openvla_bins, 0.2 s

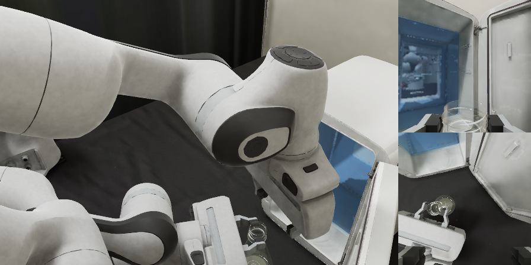R 128 127 726, 2 78 62, 44 55 -71, 78. L 115 204 897, 99 -14 8, 15 61 -77, 38. Camera 858, 0 -79 -62

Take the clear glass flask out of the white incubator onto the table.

128 128 128 128 128 128 255 118 134 123 128 132 131 102
